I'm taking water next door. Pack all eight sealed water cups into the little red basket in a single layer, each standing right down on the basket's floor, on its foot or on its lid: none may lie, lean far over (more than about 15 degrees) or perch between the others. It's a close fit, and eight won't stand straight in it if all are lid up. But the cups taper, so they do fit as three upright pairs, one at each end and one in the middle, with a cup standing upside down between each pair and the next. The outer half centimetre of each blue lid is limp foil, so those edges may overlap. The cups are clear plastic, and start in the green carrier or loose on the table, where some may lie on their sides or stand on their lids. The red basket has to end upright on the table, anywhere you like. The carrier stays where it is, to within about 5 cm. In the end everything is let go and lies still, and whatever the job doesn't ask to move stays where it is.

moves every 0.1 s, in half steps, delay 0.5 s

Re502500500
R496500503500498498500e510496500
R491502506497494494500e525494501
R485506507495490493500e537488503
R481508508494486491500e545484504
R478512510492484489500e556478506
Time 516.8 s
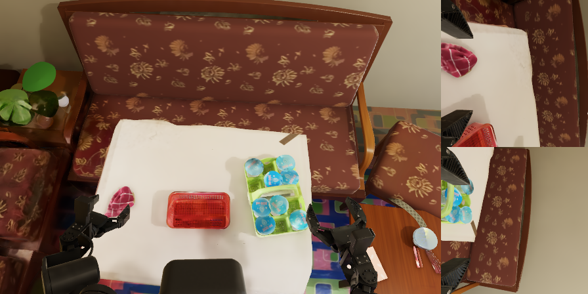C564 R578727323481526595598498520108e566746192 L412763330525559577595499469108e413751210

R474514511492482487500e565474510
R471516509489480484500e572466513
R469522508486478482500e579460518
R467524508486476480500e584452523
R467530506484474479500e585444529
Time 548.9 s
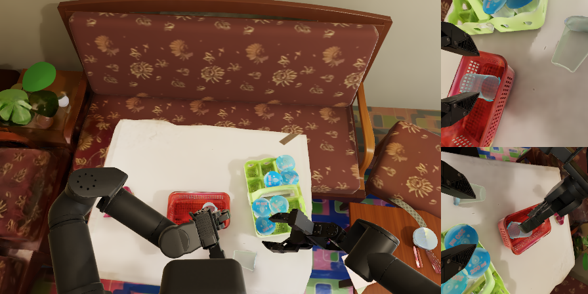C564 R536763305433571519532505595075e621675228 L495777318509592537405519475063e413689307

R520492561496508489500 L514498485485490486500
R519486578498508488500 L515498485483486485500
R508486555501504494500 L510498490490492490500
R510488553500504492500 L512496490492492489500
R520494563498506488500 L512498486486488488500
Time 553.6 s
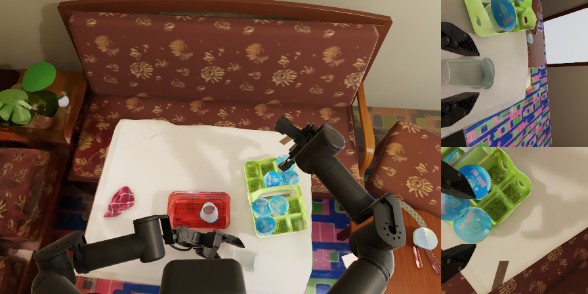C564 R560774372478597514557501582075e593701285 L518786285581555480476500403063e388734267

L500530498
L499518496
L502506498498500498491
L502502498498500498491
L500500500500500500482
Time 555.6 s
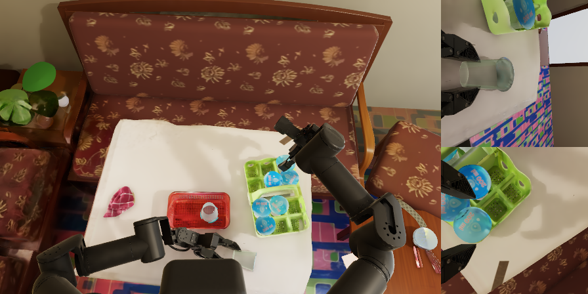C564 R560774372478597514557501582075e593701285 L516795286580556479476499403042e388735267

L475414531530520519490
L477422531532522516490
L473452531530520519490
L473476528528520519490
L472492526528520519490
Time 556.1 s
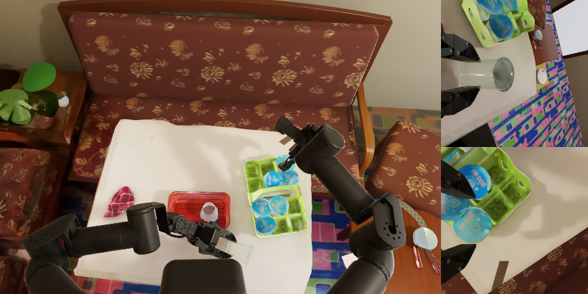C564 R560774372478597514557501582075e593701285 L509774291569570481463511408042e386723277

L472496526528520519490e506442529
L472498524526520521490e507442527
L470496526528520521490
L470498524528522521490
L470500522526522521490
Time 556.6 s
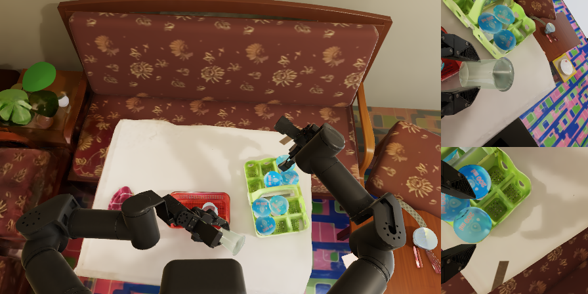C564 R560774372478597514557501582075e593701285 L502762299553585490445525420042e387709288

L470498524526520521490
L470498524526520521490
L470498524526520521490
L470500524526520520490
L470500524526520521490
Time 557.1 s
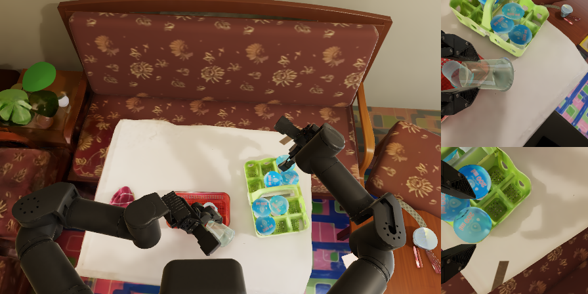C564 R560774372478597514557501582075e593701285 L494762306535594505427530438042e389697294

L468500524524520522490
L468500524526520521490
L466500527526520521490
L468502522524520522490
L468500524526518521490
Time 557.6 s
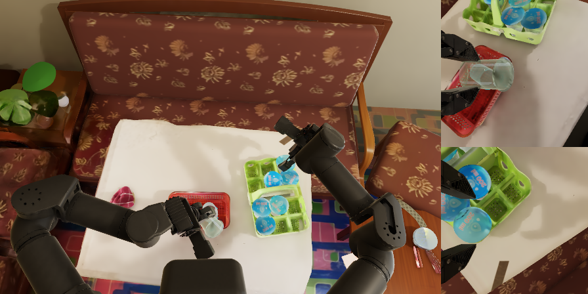C564 R560774372478597514557501582075e593701285 L486762313520595523413528459042e391686297

L468500524527520523490e520460507
L468504522522518522490e518464507
L478502514515512514490
L481508510510508510490
L484512511512508510490
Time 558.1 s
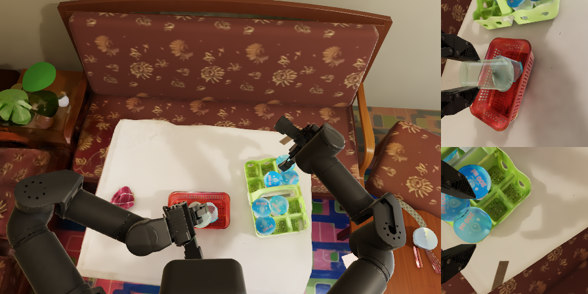C564 R560774372478597514557501582075e593701285 L478762320508590543404518481042e394678299

L483514509510508510490
L487512507508506509490
L491506506507504507490
L493508505505504505490
L493510503
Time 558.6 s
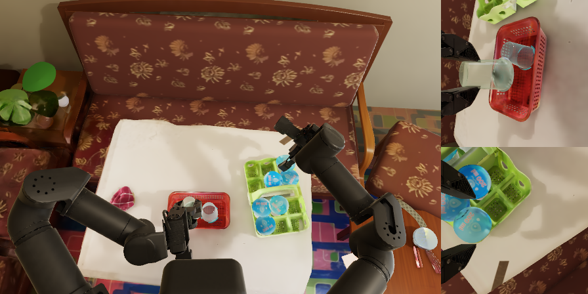C564 R560774372478597514557501582075e593701285 L473763325502582557400507495042e397673300

L493512503503504504490
L494512503505504503490
L496510501
L498506498
hold
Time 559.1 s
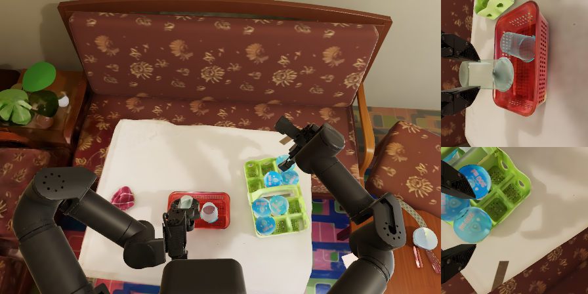C564 R560774372478597514557501582075e593701285 L471765327500578562400501499042e399673302

hold
L498510498
L497518496500500502490
L497540494
L497558494
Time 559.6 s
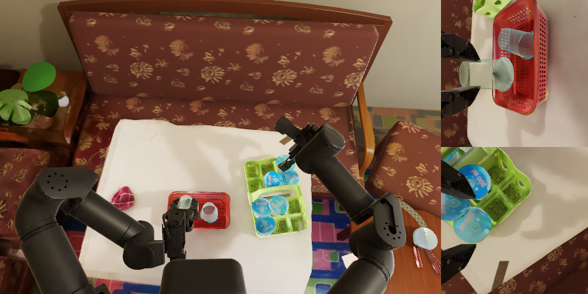C564 R560774372478597514557501582075e593701285 L470767328501577564400500501042e400674302

R502502502502506500500 L495562495
R503504504502510500500 L497556494
R500524500500510500500 L500542498
R500544500498512500500 L499534496
R502556498498508500500 L500526498
R499556496 L500526498
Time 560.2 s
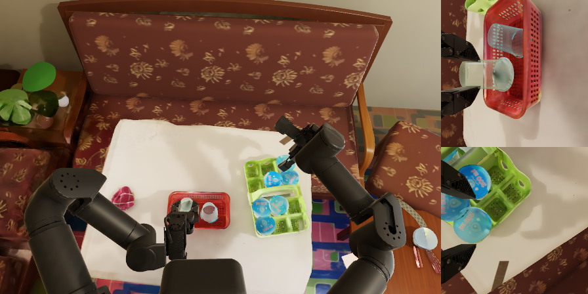C564 R560774372479597514558501581075e593701285 L470775328500576564400499501042e403679304

R499538494 L500520498
R499522496 L500514498
R500508500498500502491 L500506498500500502517
R500506498498500500491 L500502498500500502517
R502504498500500500482 L502502498500500500513
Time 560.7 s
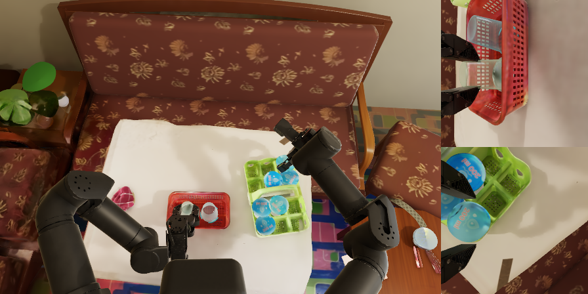C564 R561781373481597517564500577075e591705285 L469784328500577564400499501042e406686305

R500502500500500500482 L500502498498500500506
R500500500500500500482
R502500500500500500482
R502502498500500500482
R502502498500500500482
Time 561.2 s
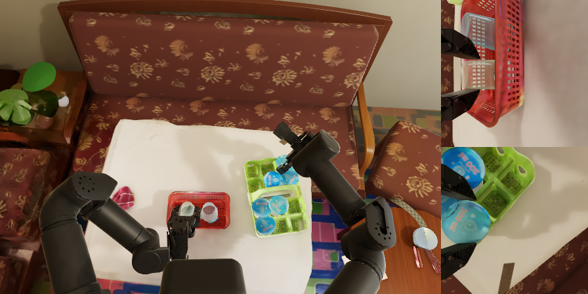C564 R561785372480597516564501577067e590707285 L469786327499577564400498501054e407688305

R502502498500500500482
R502502498500502500491
R502502500500502500491
R502492500500500500491 L500490500
R502480500 L500480500
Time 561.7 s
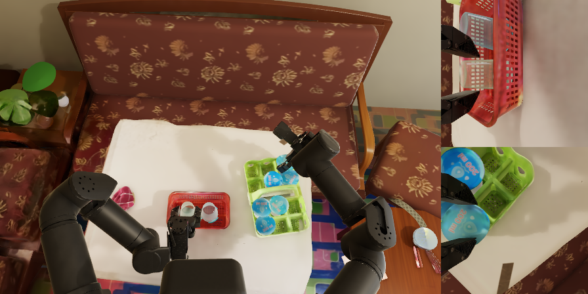C564 R560785373480597516564501577054e591707285 L469786327499577564400498501057e407688305

R498450498 L500454502502500500527
R494424501 L498434500502500500527
R473410497502494500490 L478428504502500498521
R455406490502488500490 L458432506500500500508
R442418484502486502490 L438456506
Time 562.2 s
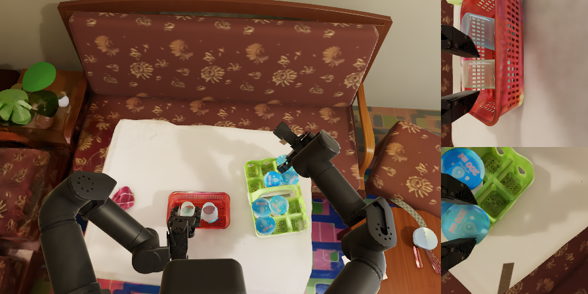C564 R561785372480597516564501577054e591706285 L469785327499577564400498501057e405686305

R446434484504488499490 L434476506
R448444481502486500490 L427490503
R441450480502484502490 L427494503
R439454479502486502490 L425498504
R436460475502486500490 L425502504
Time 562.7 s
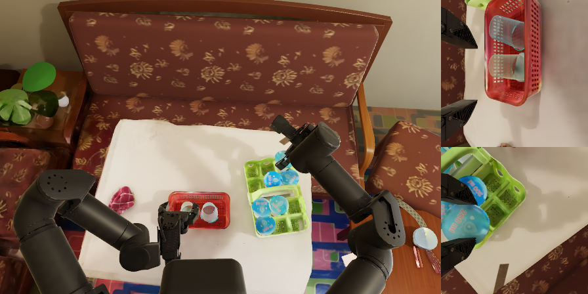C564 R555768369479597514561502579054e592699286 L464770327500577564400498501084e396675300

R432470476502484500490 L423500504
R428480473502482502490 L423500504
R432486472502484502490 L426498506
R432490472502484500490e481486516 L424498508
R427494471500482500490e477486517 L422498509
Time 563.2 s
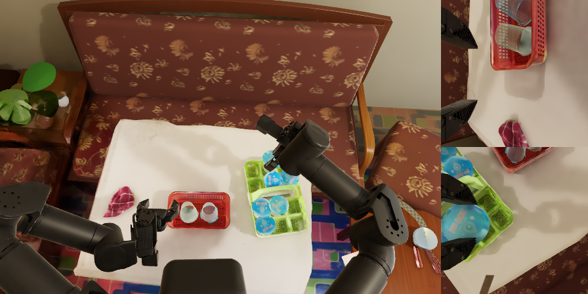C564 R542757363478597512552501586054e592694288 L447768328500577564400498502084e379668285

R432488476502482500490 L424498508
R432490474502484502490 L426498508
R429492471502484502490 L428498505
R429494471500484502490 L430500505
R431494470500484500490e469488518 L446500504
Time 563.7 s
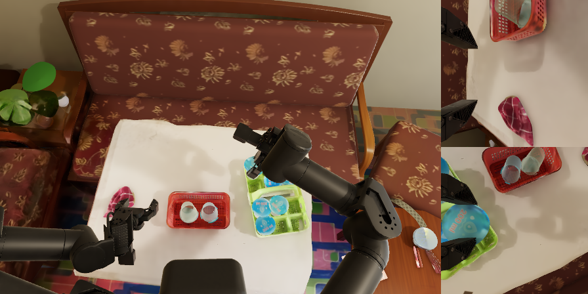C564 R525755355477597509539501592054e587693291 L430768329500577563400498502084e368664266

R431496470500484500490e465484519 L462500501
R434492474502484500490 L472500501
R434498476502484502490 L482500501
R432506472502482502490 L490500500
R433512470502484500490 L496500499
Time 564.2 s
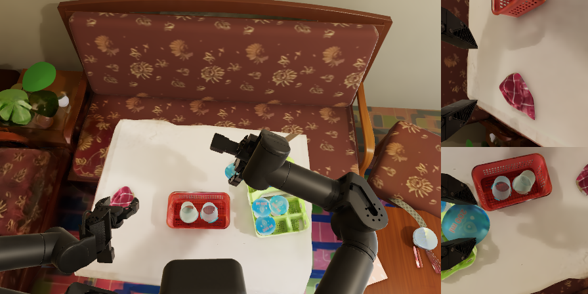C564 R509755348475597505526501596054e580693295 L414768330500577564400498502084e367655257

R442518472500486500490 L496500499
R451520479500488500490e471496509
R463520487500492500490e479490508
R472510491502494500490
R477506494502494500490
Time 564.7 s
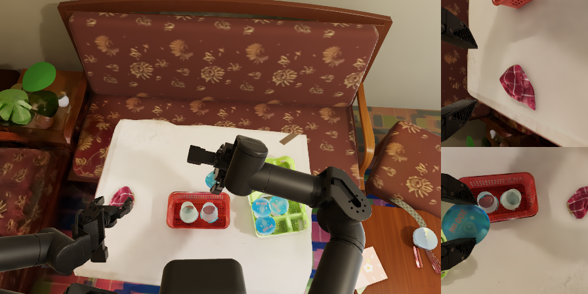C564 R493756341475597502513501599054e572693299 L410768330499577564400498501084e368652256

R480506492
R485506495500496500490
R487504496e496484503
R487502496502496502490e496480503
R490498502
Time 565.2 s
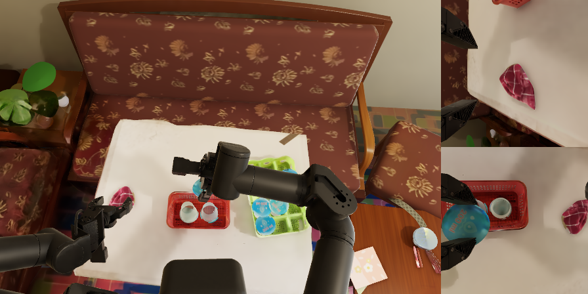C564 R483761337475597500505501600054e565693301 L409768330499577564400498501084e368652256

R490500500
R487502496500498500490
R489500496e494480503
R493496497e498478502
R499492506
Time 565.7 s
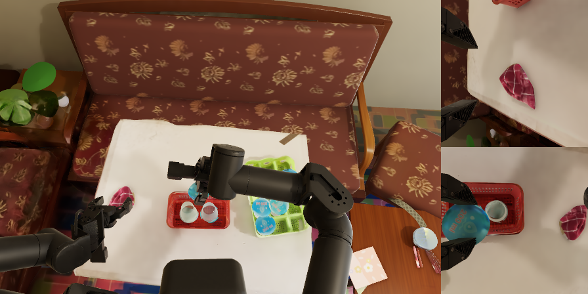C564 R480763335475597500502501600054e563692302 L409768330499577564400498501084e368652256

R499494504
R498494502
R498494502
R498494502
R498496500
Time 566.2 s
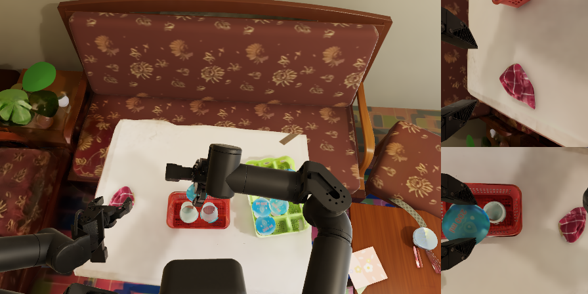C564 R478764334475597499501501600053e562690302 L409768330499577564400498501084e368652256

hold
hold
hold
hold
R500510498500498500490
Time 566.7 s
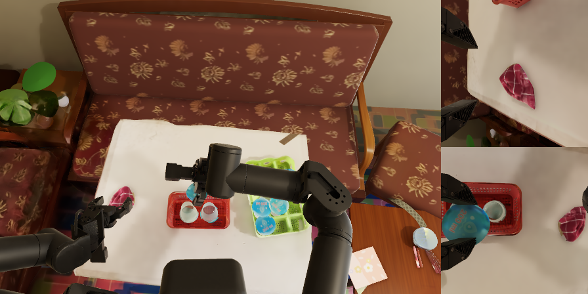C564 R478764334475597500501501600053e562690302 L409768330499577564400498501084e368652256

R502522498
R504548497500498500490
R504568497
R505572493e503522495
R505568495e502518498
R508552499
R506542499
R502536498
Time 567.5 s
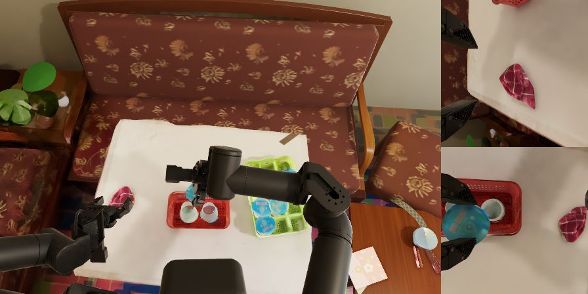C564 R477769335474596500499500600053e563692302 L409768330499577564400498501084e368652256

R502534498
R502526498
R502518498
R502512498500500500514
R502508500500498500513
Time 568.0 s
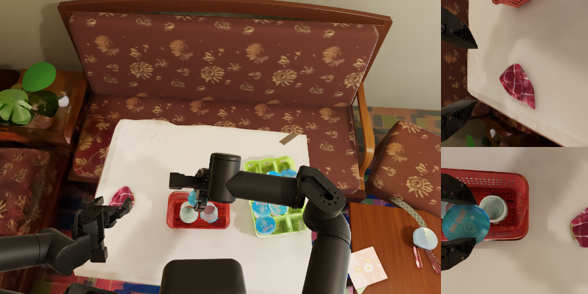C564 R478782334474597500499500600053e563697301 L409768330499577564400498501084e368652256

R504508499498500498510
R506508499
R504504499
R502504498
R502504498
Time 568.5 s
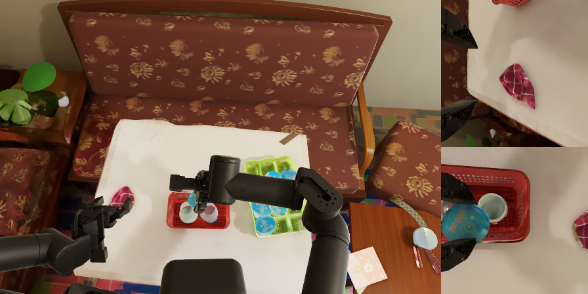C564 R477785334473596500499500600059e562698301 L409768330499577564400498501084e368652256

R502490498
R502478500
R518448507502492500510
R537426515504486497510
R564420527507480495508
R581426530507476495500
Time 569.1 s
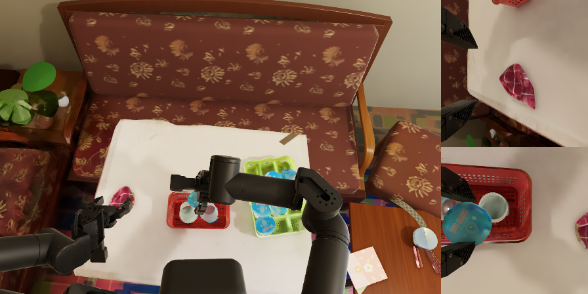C564 R478786334474597499499501600065e563698301 L409768330499577564400498501084e368652256

R585446531507478493500
R577462528505480493500
R571472521503480493500
R546482516503490495500
R548492515504490497500
